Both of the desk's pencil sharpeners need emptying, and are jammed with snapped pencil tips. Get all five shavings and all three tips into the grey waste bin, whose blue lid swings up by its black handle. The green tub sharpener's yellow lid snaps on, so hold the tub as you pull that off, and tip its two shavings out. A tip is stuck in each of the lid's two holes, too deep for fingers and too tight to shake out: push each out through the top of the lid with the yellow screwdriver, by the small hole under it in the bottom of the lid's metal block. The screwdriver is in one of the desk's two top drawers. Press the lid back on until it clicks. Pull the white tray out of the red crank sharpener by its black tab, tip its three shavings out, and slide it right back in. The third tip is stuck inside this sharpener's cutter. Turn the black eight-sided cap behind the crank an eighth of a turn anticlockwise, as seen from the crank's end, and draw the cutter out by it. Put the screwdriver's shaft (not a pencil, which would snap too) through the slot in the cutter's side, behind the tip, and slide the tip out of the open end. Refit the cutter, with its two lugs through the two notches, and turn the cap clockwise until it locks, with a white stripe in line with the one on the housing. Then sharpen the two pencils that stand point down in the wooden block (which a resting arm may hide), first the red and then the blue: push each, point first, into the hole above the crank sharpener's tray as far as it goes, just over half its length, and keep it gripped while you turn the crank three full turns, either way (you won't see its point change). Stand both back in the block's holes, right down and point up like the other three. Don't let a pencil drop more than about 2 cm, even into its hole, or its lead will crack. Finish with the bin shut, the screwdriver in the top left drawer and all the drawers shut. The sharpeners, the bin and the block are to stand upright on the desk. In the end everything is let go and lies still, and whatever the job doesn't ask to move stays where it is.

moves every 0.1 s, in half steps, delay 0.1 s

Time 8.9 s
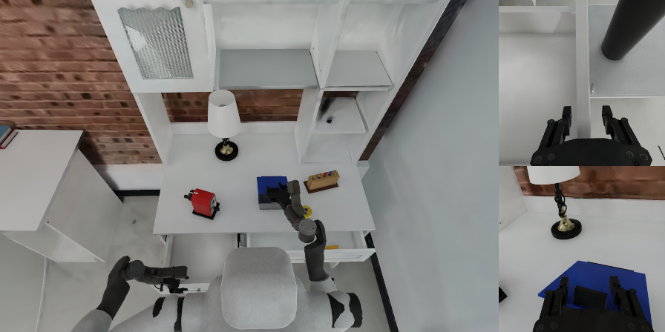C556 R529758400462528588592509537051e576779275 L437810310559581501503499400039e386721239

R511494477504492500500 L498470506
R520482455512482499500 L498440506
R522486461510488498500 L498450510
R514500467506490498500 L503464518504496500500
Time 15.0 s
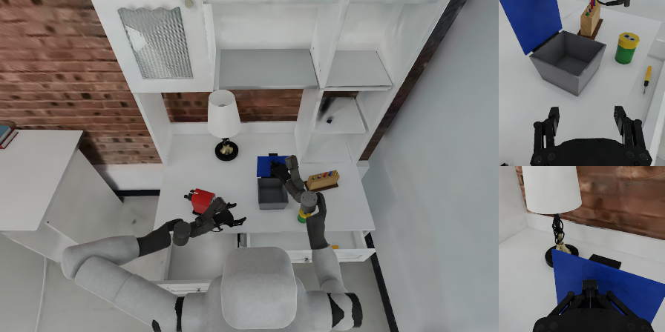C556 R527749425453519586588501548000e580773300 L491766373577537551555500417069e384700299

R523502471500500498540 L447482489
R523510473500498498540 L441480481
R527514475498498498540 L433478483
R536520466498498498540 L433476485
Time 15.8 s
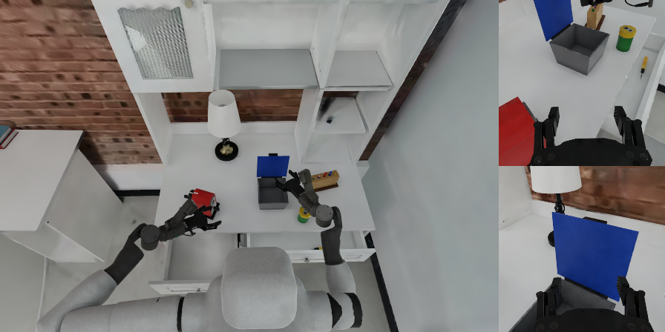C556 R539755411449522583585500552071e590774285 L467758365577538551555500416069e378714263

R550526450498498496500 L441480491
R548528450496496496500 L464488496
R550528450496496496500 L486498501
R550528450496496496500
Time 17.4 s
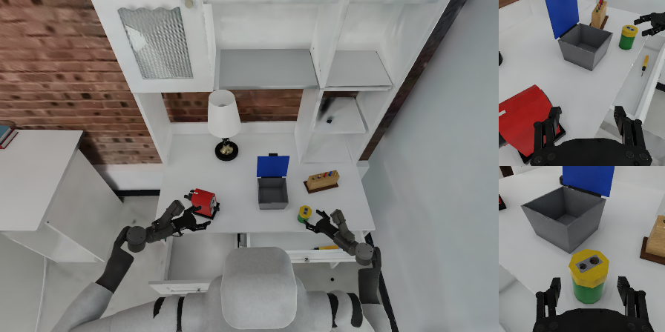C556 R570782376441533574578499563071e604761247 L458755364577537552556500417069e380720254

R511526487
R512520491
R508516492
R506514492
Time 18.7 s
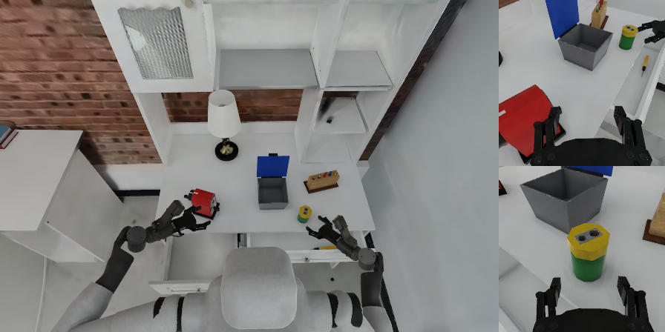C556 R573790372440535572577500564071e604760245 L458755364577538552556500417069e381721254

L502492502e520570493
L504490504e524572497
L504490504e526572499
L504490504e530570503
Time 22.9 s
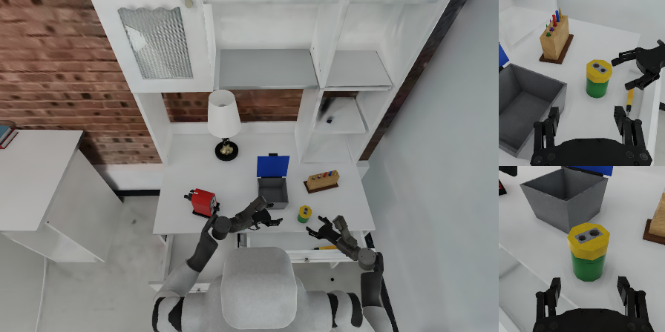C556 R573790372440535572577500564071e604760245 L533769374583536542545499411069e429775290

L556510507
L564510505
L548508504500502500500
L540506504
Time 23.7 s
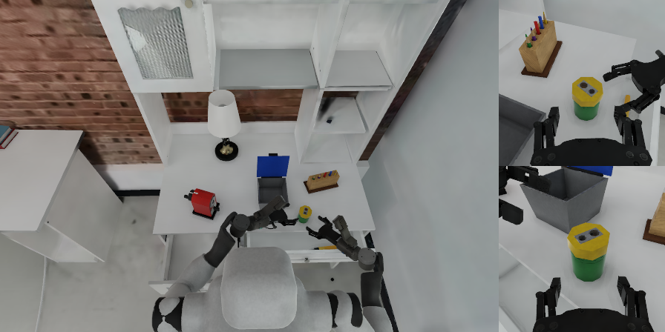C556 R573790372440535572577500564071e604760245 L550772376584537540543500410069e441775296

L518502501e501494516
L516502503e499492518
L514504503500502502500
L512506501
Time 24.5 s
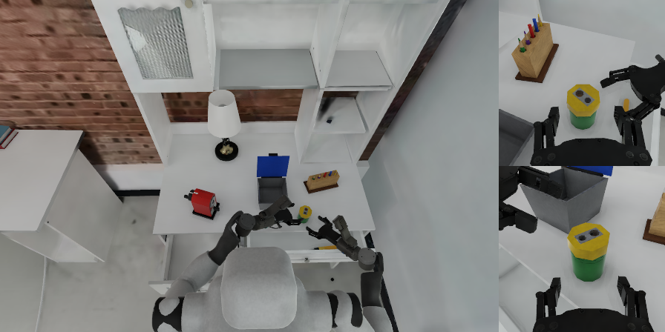C556 R573790372440535572577500564071e604760246 L555772376584538539542499409069e443774300

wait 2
R483510521 L521516513
R466522542 L541532524
R460524546 L543536524500502500500
R462520542 L535532518e515488525
R470516536 L527528515e507488522
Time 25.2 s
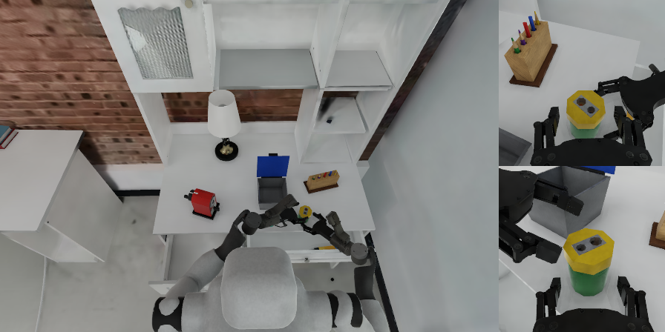C556 R568794379440536572577500564071e604763252 L562778380584537539542499409069e448773302

R473512529 L523528511
R487508517 L522526509
R494504506 L520526509
R500502502500500500460 L512514505500500500460
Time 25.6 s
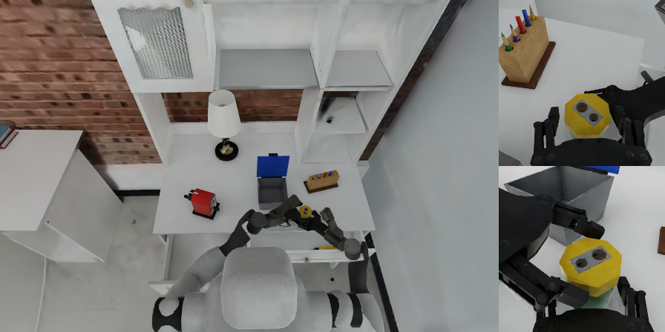C556 R564796383440535572577500564071e602766256 L566783382584537539542499409069e450772305

R498500502500500500460 L504506502500500500460e494494510
R498500502500500500460 L500498502502500500460e492494510
R498498500500500500460 L498500502502500502460
R498498500500500500460 L500500500500500500460
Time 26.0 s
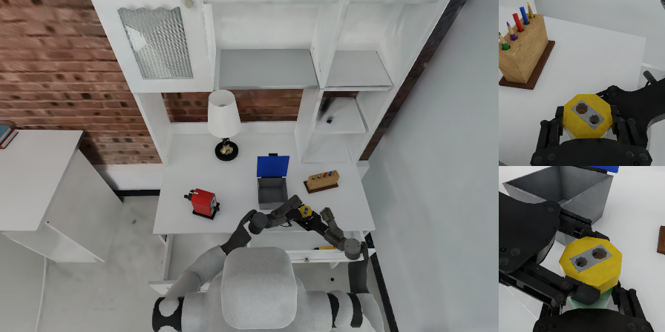C556 R564796383440535572577500564052e602766256 L567784383584538539542500409054e450771306

R498500500500500500460 L500500500500500500460
L500490500
L500478500
L500466500
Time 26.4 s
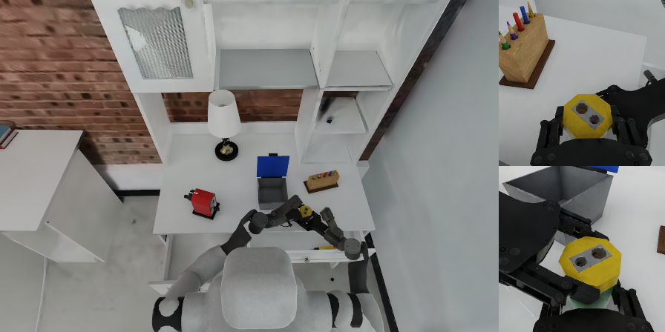C556 R564796383440536572577500564052e602766256 L567784383584539539542500409054e450771307

L500456502
L502462502e489488521
L502472502e487486521
L498480502
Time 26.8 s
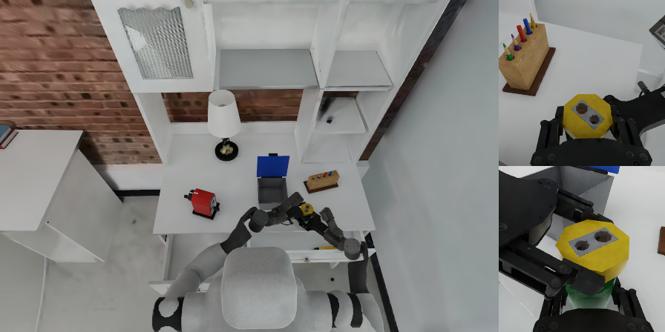C556 R564796383440535572577500564052e602766256 L568778383584538539542499409054e449770309

L498478502
L498480502
L498480502
L498480502e489490515
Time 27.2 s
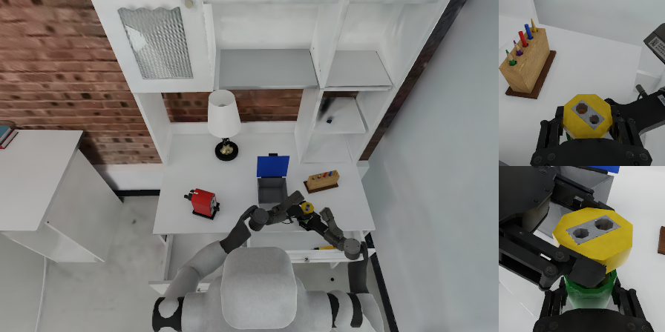C556 R564796383440535572577500564052e602766256 L567775382584538538542500409054e448768311

L500480502e487488519
L498488502
L498494502
L498498502
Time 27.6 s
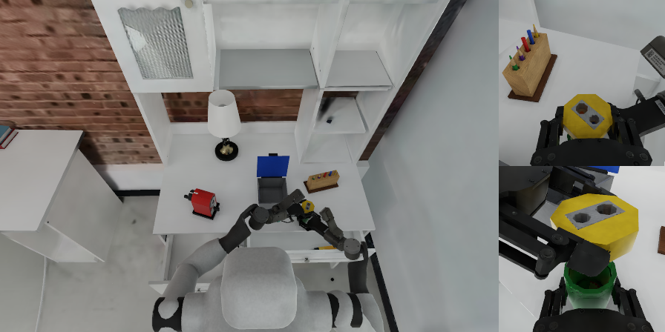C556 R564796383440535572577500564052e602766256 L568773383584538539542500409054e447767313

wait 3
L478492503491494488490
L458484506481488479490
L444484511477484475490
L446484511477484473490
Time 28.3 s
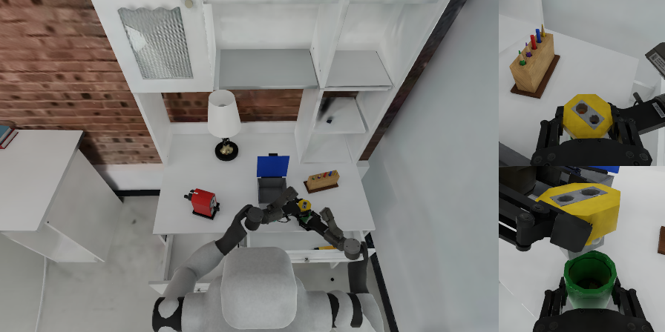C556 R564796383440535572577500564052e603766257 L563770383586533540546488412054e445769309

R499474518508496490490 L446486511477486473490
R496450534517492481490 L448486511477486475490e480516463
R495452530515492485490 L464492508485490485490e483508479
R489454529515492485490 L466492508487490487490
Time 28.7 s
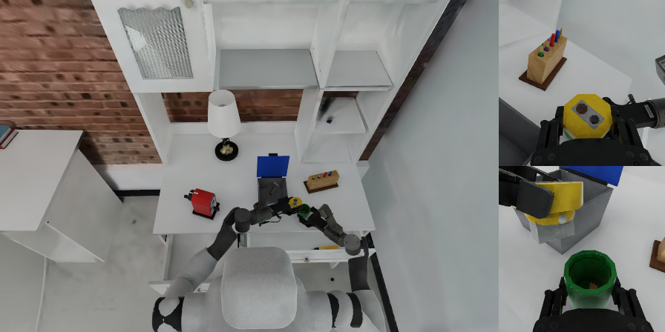C556 R564791387441536572575491566052e604765260 L553768385587525543550466420054e442774301

R486446535519490479490 L462486506483488481490
R488446533517492481490 L464490508485490485490
R482448533517492481490 L464492506485490483490
R474446537519490479490 L458488508481488479490
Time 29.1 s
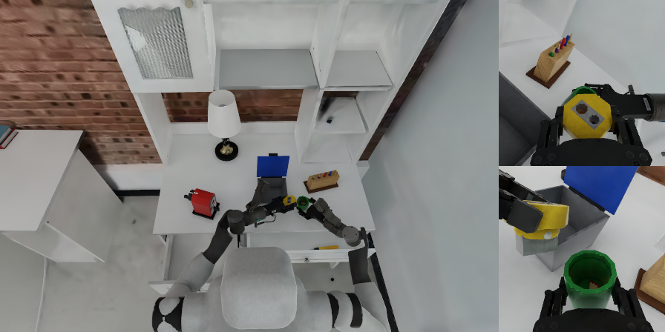C556 R562782393441536573569474568052e608764266 L547765386586520547550453427054e441776296

R477452529517492483490 L464492506485490485490e491506476
R473456529517492483490 L466490506485490483490e491506478
R464456534521490479490 L458488506483488479490
R467458528517492483490 L464492506485490485490
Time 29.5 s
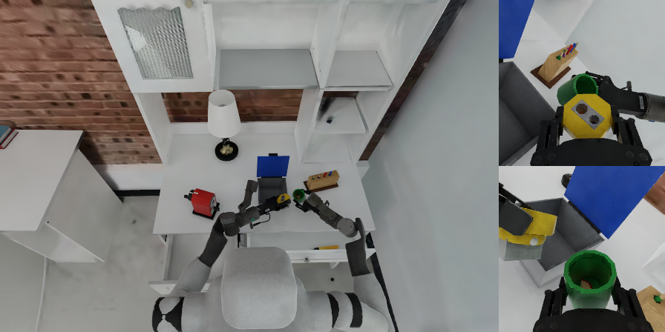C556 R557774399442535574560458568052e610763273 L540763388585514551548438437054e440777290

R461466526517492483490 L464490506485490485490
R454466534521492477490 L460484506483488479490
R459470526517492483490 L466490506485490485490
R455474524517492485490 L468492506485492485490e495502482
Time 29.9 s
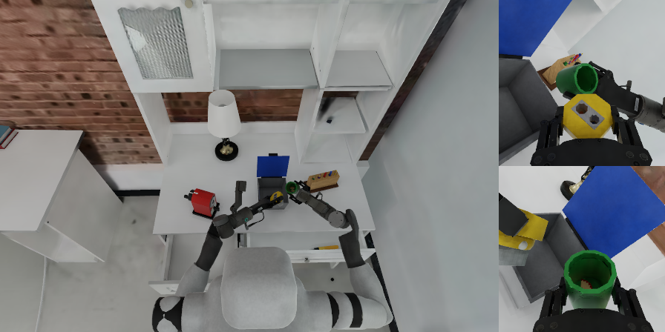C556 R549768405443534575550442564052e610762281 L532761389582510556544426449054e441779284

R445480529519490479490 L462486506483490479490e493502480
R449482525515492485490 L464492508487490485490
R449488525515492485490 L462490506485490485490
R439494529519492481490 L456486506481488479490
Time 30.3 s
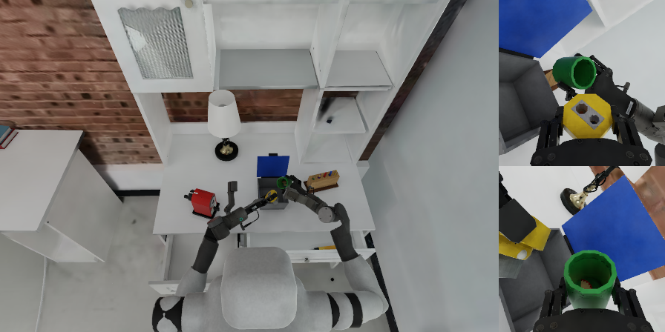C556 R540765410443532576538429559052e608762289 L526759390580507560537416460054e441779281

R451494520515494487490 L466488506485490485490
R478496505506496496490 L466490506485490483490e491500484
L456484506481486477490e487500481
R500496502 L444490509477484477490
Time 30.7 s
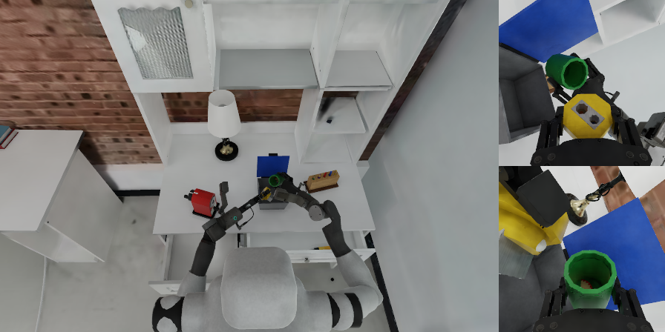C556 R533765413443531576531422555052e606763293 L518756392576503565527408473054e443780277

L446484507477486475490
L446482509477484473490
L444482509477484473490e491500482
L466490506487490485490e470498495
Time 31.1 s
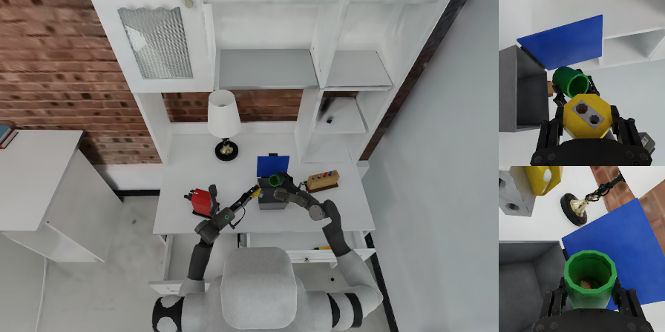C556 R533764414443531576531422555052e606763294 L508753393569502572511401492054e445780272

L470494503490492490490
L472490501487492485490
L466488506487490485490
L480494503494494490490e478498499
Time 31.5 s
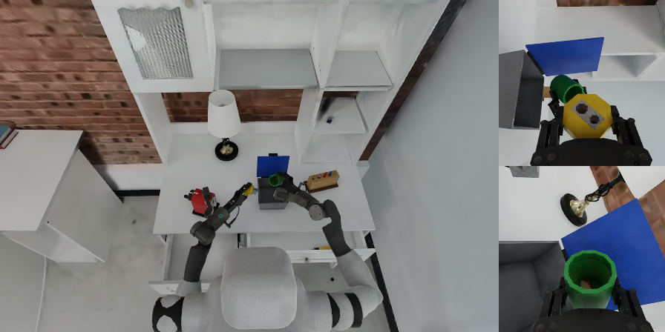C556 R533764414443531576531422555052e606763294 L501752394565503576501400502054e442780271

L484492503496496492490e470496501
L486496501494498494490
L486492501494496492490
L482492503494494492490
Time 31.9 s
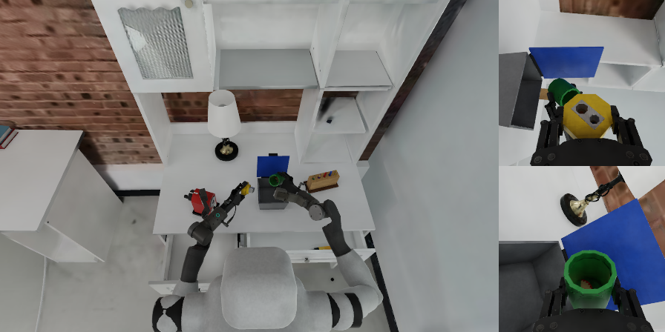C556 R533764414443531576531422555052e606763294 L498751395563503578495400507054e440780270

L484492501494496492490e486498499
L484492501494496492490e480498501
L488496501496496496490
L496496500
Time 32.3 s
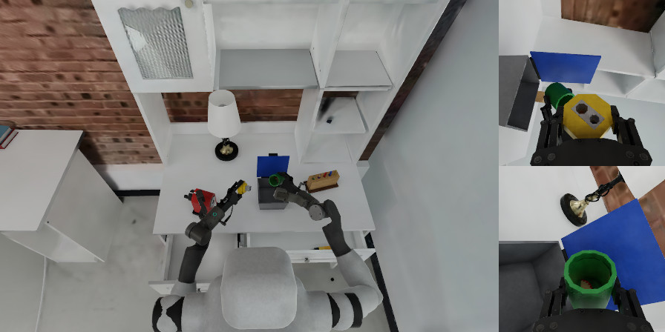C556 R533764414443531576531422555052e606763294 L495750396560503580490401512054e438780270

hold
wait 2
R500500500513494483490
R500500500526488467490
R500500498530484458490
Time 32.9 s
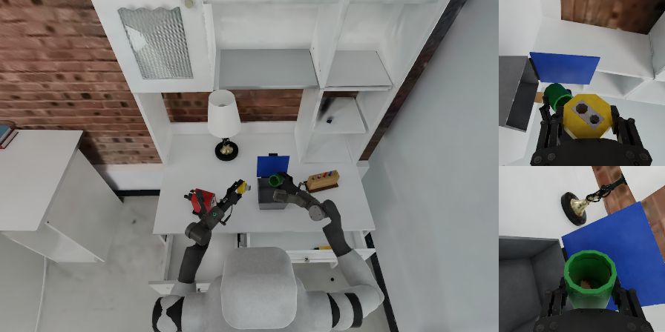C556 R533764414443531576522417550052e607762294 L494750396560503580489401512054e438780270

R498500498530482458490
R498498500530482460490
R498500500530484460490
R500500500530484458490
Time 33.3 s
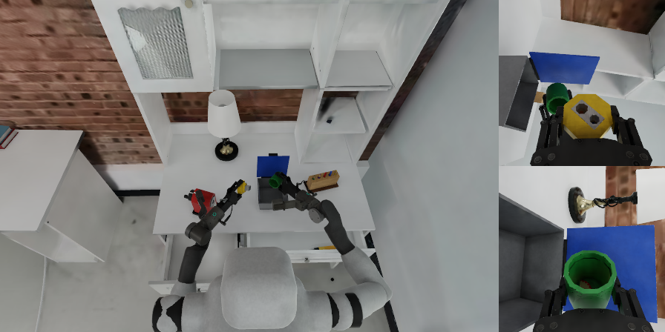C556 R533764414443531576490405531052e612757296 L494750396560503580489401512054e438780270

R498500498530484460490
R496498498532482458490
R496498498534480454490
R496496498536480452490
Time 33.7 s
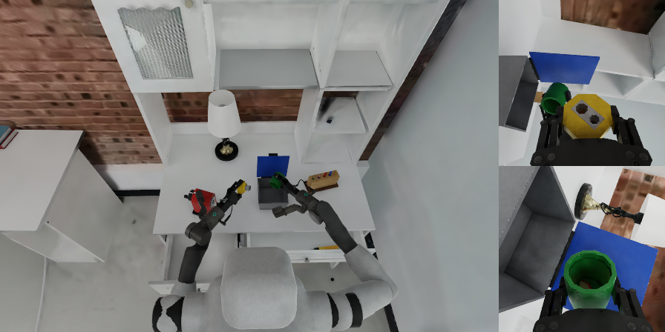C556 R533765414443531576458409506052e615752297 L494750396560503580489401512054e438780270

R496498498536480452490
R496498496536478452490
R496498498536480454490
R496498498536480454490
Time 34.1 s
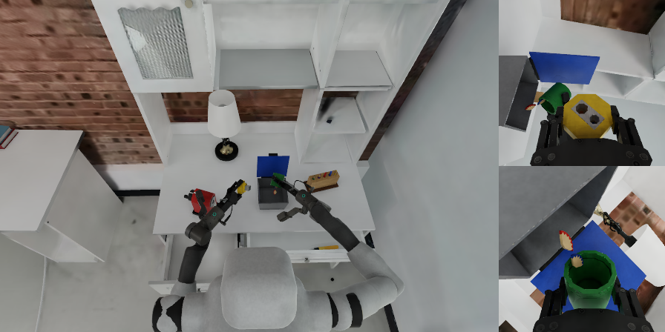C556 R533765414443531576431432476052e618748299 L494750396560503580489401512054e438780270

R494500496536480452490
R496498498521488473490
R496498496504496494490
hold
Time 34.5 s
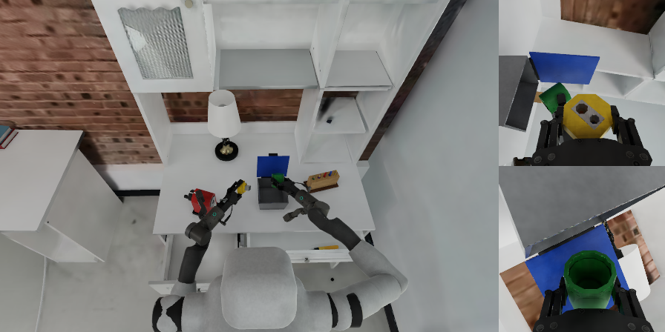C556 R533765414443531576420457458052e620745300 L494750396560503580489401512054e438780270

hold
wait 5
R498500500474514535490
R500500500447528571490
R500502502440534583490
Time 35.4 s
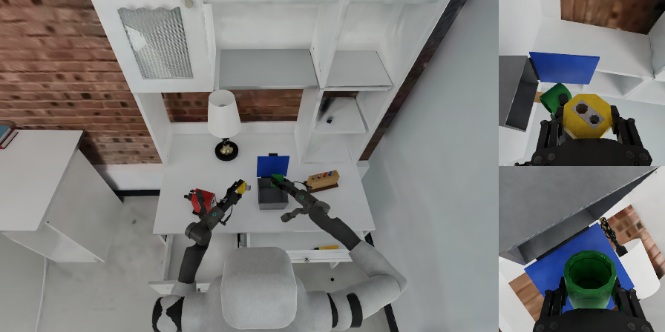C556 R532764413443531576427438470052e619746299 L494750396560503580489401512054e438780270

R504504504440534581490
R504504502438534581490 Le486498503
R506502502438536583490 Le484498503
R504502502438536583490
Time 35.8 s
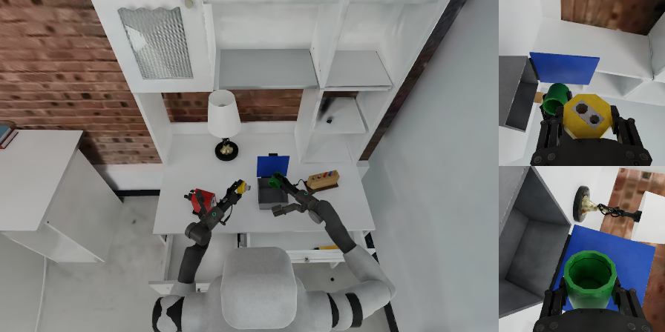C556 R532764413443531576476405521052e613755296 L494750396559504580489401513054e438780270

R502504500438534583490
R525502485455524558490
R551502472472514535490
R564506465475512527490
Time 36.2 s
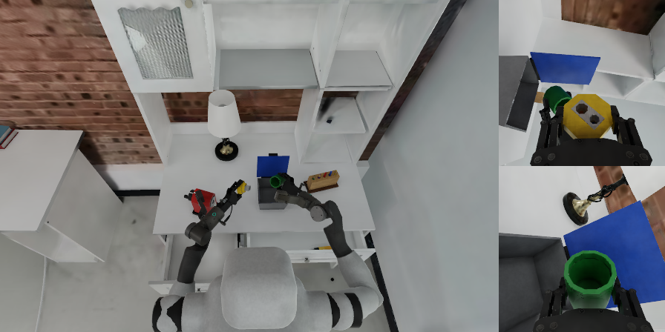C556 R535764411442531575528421555052e606763291 L494750396559504580489401513054e437779270

R564512461475512527490
R556518461475512525490 L528498507500500504490
R552522463477512525490 L559500511498500508490
R535516476485508517490 L554498507
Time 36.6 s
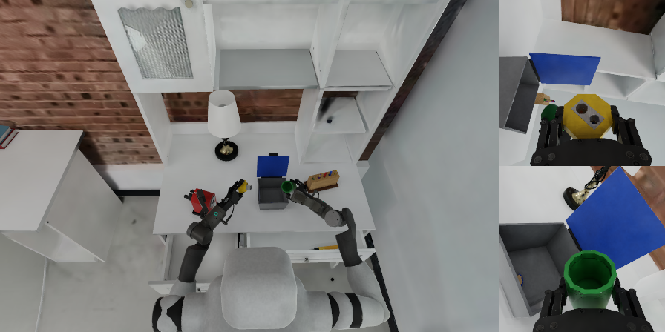C556 R547766404442533574547439564052e609764281 L497750397559505581491401512054e437779272

R529520479485506515490 L555504509e509500528
R529522475483508519490 L561516517498500504490e510498532
R531526472483510519490 L569518515
R529530471483508519490 L569518515
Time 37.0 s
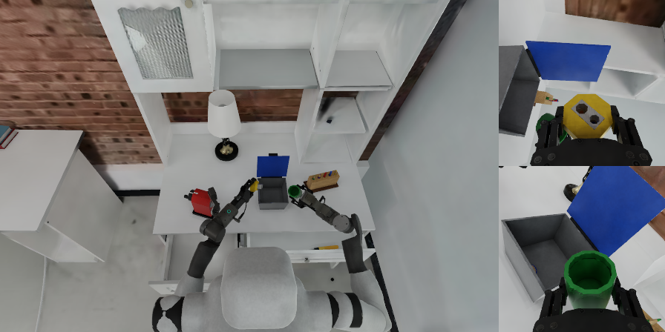C556 R553770399441534573557453567052e608764274 L509751399559507581494401513054e441780278

R527532471483508519490 L569524517
R529534473483508517490 L567528515500500498490e509496530
R527540471481510519490 L565528517500500496490e504494532
R525544471481510519490 L565534517500502496490
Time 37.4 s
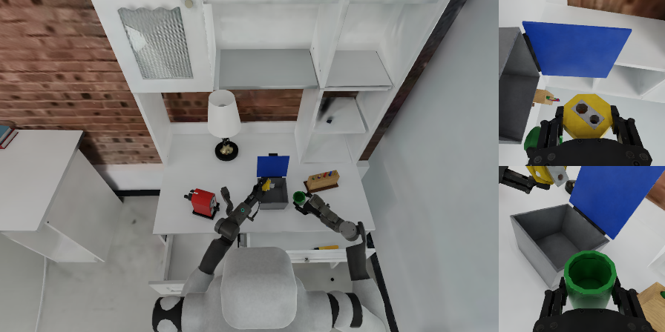C556 R558775393440534572566469569052e607765267 L522755402559506581493401513054e446779283

R523546471483510519490 L563532517
R523548471481510519490 L561530515500502496490
R521552469481510519490 L555524515e508492536
R517546473483508517490 L547524514500502498490e496490538
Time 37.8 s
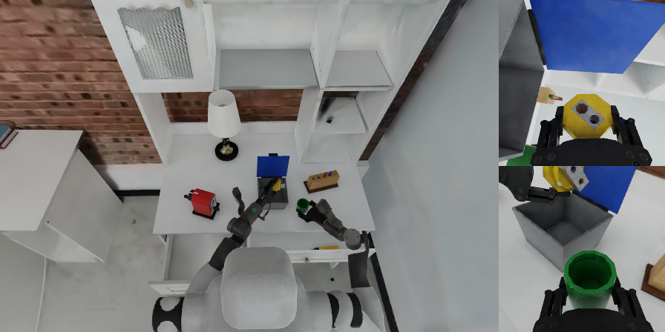C556 R562783388440535572573487567052e604766261 L533761406559504580489401513054e450779287

R511532483490506510490 L528514509
R508526490494504506490 L512508501
R506528490494502506490
R506528492494502504490 Le477494519
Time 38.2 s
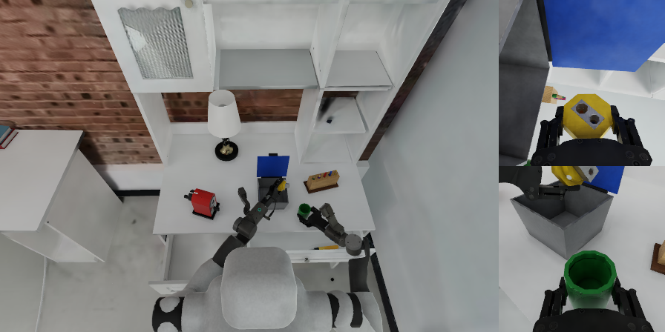C556 R563789385440535572576497565052e601767258 L538764407560504580489401513054e449777292

R504522494496502504490 Le473492523
R502520496
R502522496
R500522496
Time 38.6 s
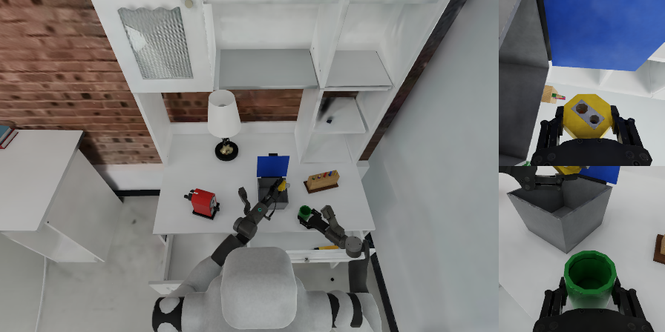C556 R564792384440535572576499565052e600767257 L538764407560504580489401513054e446776295

R500520496 Le483494515
R500518498 Le481492517
R500514498
R498508498
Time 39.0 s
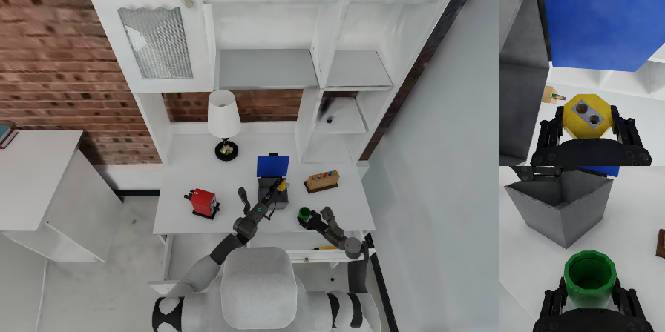C556 R564795384440535572576500565052e600768257 L538764407560504580489401513054e444776296

R498504498
hold
R500504498
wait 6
R500500500500500500518
R500500500500500500518
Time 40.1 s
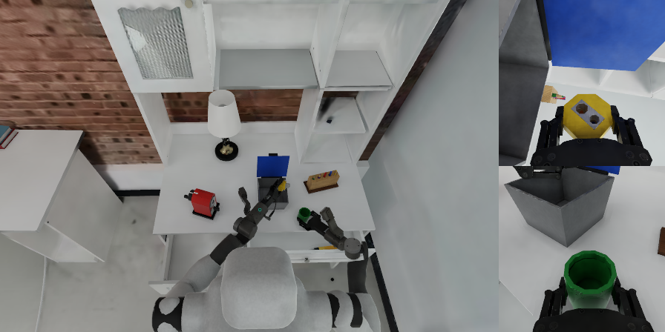C556 R564795383440535571576500565052e600768257 L538763407560504580489401513054e444776297

R500500500500500500517
hold
hold
hold
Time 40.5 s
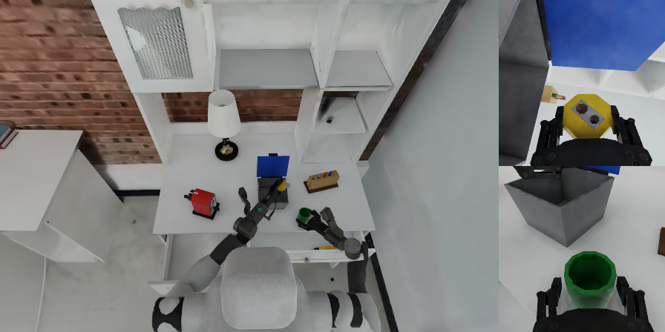C556 R564795383440535571576500565069e600767256 L538763407560504580489401513054e444776297

hold
R519480477
R538460454
R542458448498498496500
R532468450498496496500
R508488452498486494474
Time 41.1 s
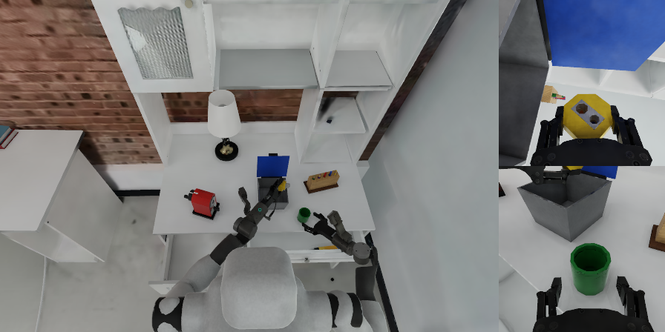C556 R570789375439536570576501565069e603763250 L538763407560504580489401513054e444776297

R490506450498478490474
R471514447495470488483
R459516444493466486500
R447516448493464486500
